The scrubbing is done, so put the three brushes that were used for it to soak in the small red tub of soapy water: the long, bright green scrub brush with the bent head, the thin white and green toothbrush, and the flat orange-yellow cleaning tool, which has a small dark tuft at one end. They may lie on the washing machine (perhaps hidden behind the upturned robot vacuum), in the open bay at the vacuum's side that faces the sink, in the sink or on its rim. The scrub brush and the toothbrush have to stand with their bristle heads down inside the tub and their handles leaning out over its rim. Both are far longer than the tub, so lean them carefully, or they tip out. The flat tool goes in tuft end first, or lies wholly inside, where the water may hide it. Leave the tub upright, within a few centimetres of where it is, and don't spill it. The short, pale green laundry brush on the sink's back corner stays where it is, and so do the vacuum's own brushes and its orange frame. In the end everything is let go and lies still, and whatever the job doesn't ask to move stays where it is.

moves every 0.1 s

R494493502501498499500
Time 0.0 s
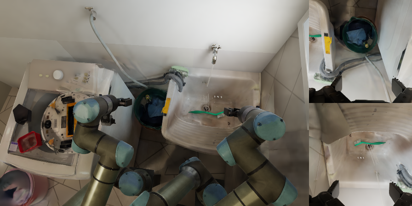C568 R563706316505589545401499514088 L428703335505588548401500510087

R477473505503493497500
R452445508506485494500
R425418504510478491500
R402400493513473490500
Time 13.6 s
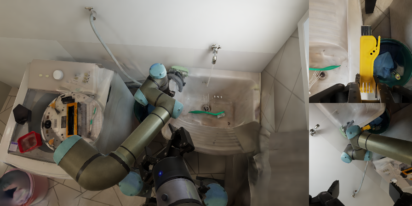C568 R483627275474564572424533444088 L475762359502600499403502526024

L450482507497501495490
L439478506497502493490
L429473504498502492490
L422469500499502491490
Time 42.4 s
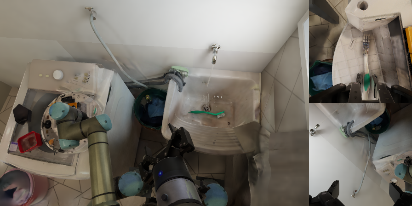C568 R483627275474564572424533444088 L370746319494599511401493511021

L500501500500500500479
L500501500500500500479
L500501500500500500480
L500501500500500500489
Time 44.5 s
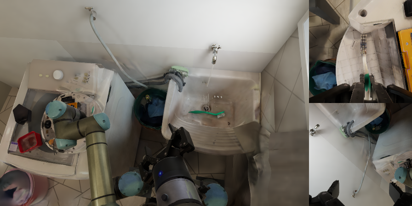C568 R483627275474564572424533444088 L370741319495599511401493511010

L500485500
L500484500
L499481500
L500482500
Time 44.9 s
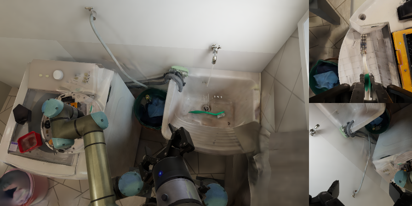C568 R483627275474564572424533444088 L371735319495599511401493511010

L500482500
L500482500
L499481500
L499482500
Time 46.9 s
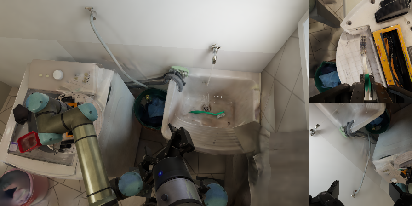C568 R483627275474564572424533444088 L365723320499600510402497521010

L472488503499513496490
L467487503499514496490
L463486502501515495490
L461487501501516495490
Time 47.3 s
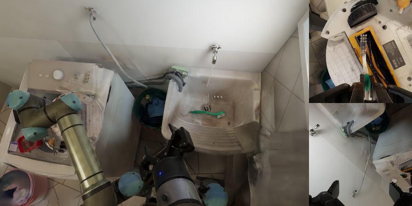C568 R483627275474564572424533444088 L353718320505599509408501539010

L458488499502517495490
L456489497503517495490
L455490494505516495490
L455491492505515495490
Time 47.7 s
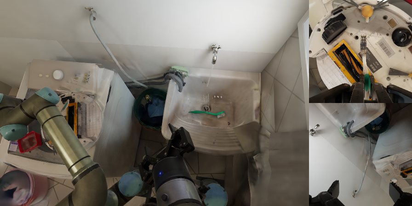C568 R483627275474564572424533444088 L339714319513599511417504555010

L457493491505514496490
L458495490505514497490
L462497489506512497490
L467498489506510498490
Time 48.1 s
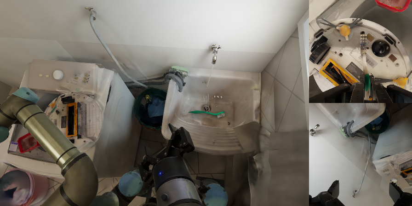C568 R483627275474564572424533444088 L323711315519597516428503570010

L473498491505508498490
L480499493503506499490
L487500496502504499490
L494501498
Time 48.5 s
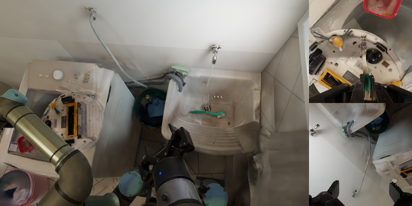C568 R483627275474564572424533444088 L316710313522596518433501575010

L498501499
hold
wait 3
L496503500501501499490
L483509499504503497490
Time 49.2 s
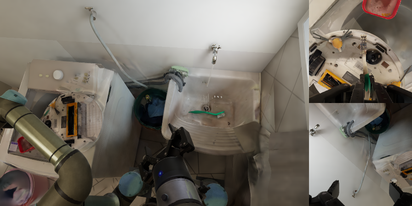C568 R483627275474564572424533444088 L316711313522596519434501575010

L465516497510506495490
L448522492515507494490
L438527486519508495490
L433529480521507497490
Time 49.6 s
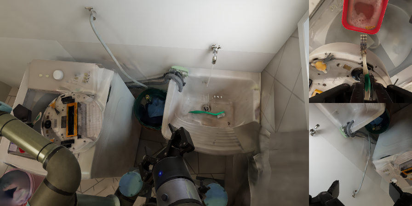C568 R483627275474564572424533444088 L297719309531589534441490580010

L436528476521506499490
L446524476518504501490
L464516483512503501490
L483508492505501501490
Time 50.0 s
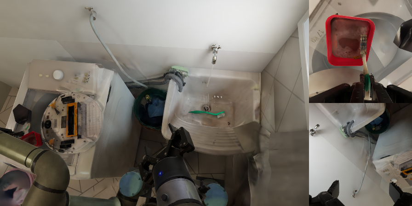C568 R483627275474564572424533444088 L280727301533581549445474579010

L495501498
hold
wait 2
L501505500
L501511500501501499490
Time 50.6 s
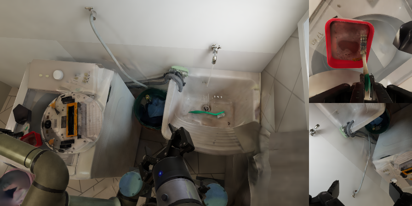C568 R483627275474564572424533444088 L279728301533580550445474579010

L501517501
L500516501
L500517500
L500515500
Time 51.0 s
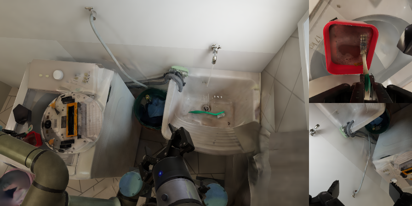C568 R483627275474564572424533444088 L280732301534580550445473579010

L500514500
L500513500
L500512500
L499511500
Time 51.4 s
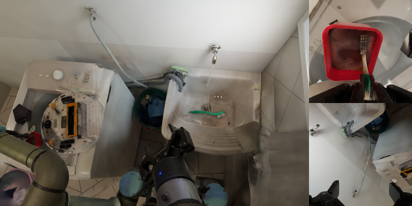C568 R483627275474564572424533444088 L280737301534580550445473579010

L499509500
L499509500
L500509500
L500509500
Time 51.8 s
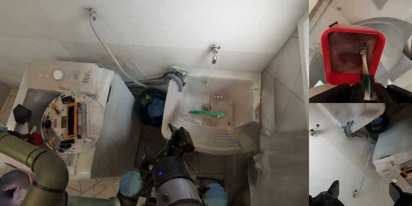C568 R483627275474564572424533444088 L280740301534580550445473579010

L500508500
L500507500
L500506500
L500506500
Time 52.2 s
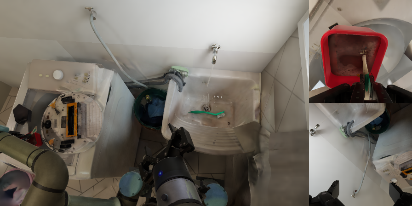C568 R483627275474564572424533444088 L280741301534580550445473579010

L500506500
L500506500
L500505500
L499504500
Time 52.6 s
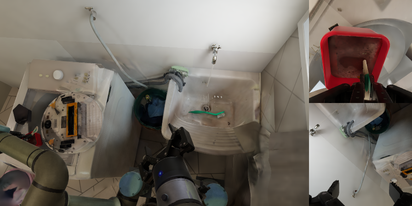C568 R483627275474564572424533444088 L280743301534580550445473579010

L499504500
L500505500
L500504500
L500505500
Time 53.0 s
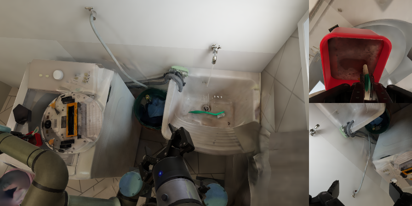C568 R483627275474564572424533444088 L280744301534580550445473579010

L499503501
L500504500
L500505500
L500505500
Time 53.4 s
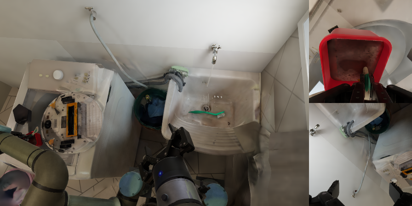C568 R483627275474564572424533444088 L279744301534580550445473579009

L500504500
L501504500
L501504500
L501504500
L501504500
L501504500
L501504500
L501504500
L501504500
L501504500
L501504500
L501504500
L501504500
L501504500
L501504500500500499514
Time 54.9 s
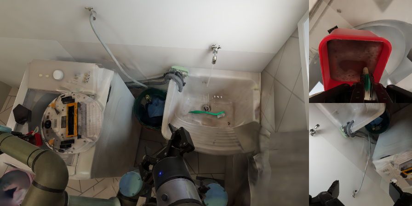C568 R483627275474564572424533444088 L279744301533580550445473579009

L501504500500500499508
L500504500499500499508
L500502500
hold
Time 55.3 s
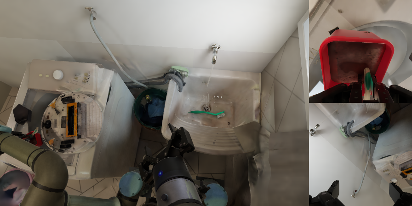C568 R483627275474564572424533444088 L280746301534580550445474579017

hold
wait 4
L498495497
L496490494
L494486491
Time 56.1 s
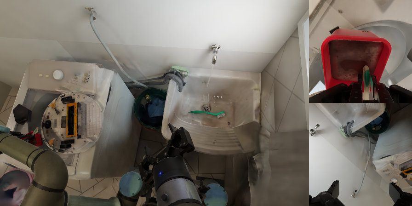C568 R483627275474564572424533444088 L279743300534580550445474579017

L493488490
L494490492
L496488494500500500514
L498486497500500500514
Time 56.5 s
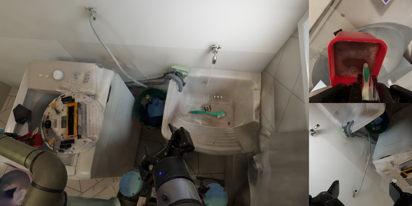C568 R483627275474564572424533444088 L277739298534580550445474579024

L498484497500500500513
L499484498
L499484498
L500484499
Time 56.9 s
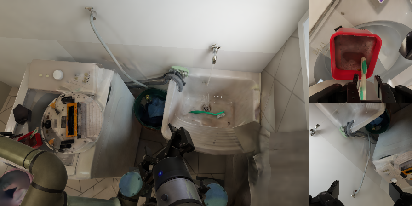C568 R483627275474564572424533444088 L277733298534580550445474580031

L499488499
L499495499
L499499499
hold
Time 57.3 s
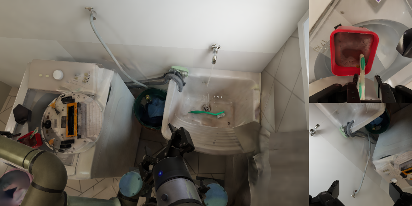C568 R483627275474564572424533444088 L277731298534580550445474579031

hold
L501499501
L505497504499499499500
L511494508498498499500
L518489513496497498500
L524485517495496498500
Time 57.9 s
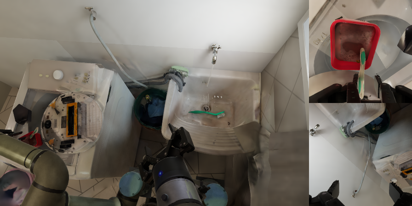C568 R483627275474564572424533444088 L281729300534581548443477579031

L530483521493495497500
L536481522492493496500
L541479524491493496500
L546477524491492496500
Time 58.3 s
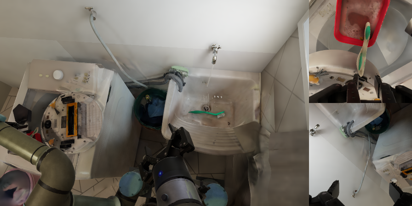C568 R483627275474564572424533444088 L292723307535583544436487576031

L550477524490491497500
L554477522490489497500
L558477521489488497500
L561478518490488497500
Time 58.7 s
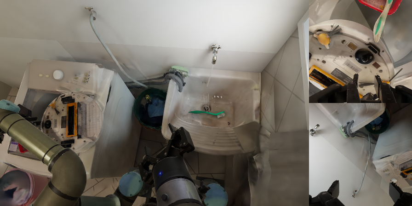C568 R483627275474564572424533444088 L310715316533587537427499568031

L562479515489487498500
L563481511490487498500
L563482508490486499500
L563484504491485499500
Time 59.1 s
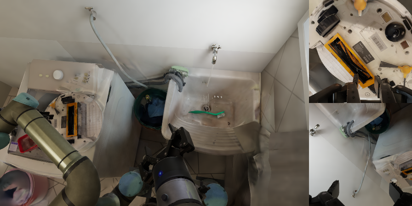C568 R483627275474564572424533444088 L336708321530591530416510553031

L562486500491484500500
L561489496491484500500
L558491493492485500500
L555493491493485500500
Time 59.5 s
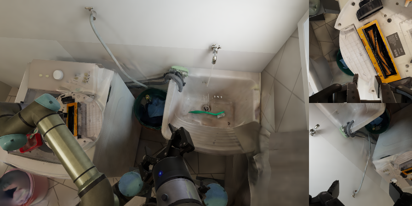C568 R483627275474564572424533444088 L357704319525594525407516534031

L550496489495484500500
L547498487495484500500
L543500485496485501500
L539501484496486501500
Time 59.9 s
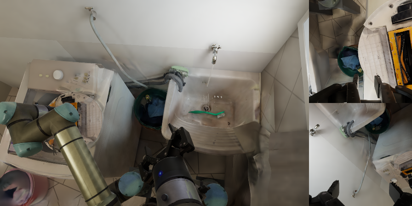C568 R483627275474564572424533444088 L373703315520595523402517514031

L535503484498486501500
L530503485498487500500
L527504486499488500500
L522504487499489500500
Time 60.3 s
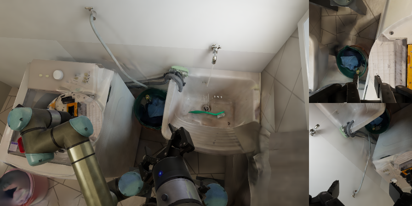C568 R483627275474564572424533444088 L384704309516596524401517498031

L519506488499490500500
L515505490500492500500
L512504492500494500500
L508503494500495500500
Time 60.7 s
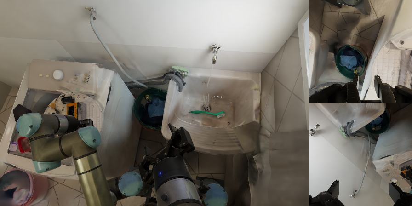C568 R483627275474564572424533444088 L389706306513596525402516488031

L505502496
L503501498
hold
hold
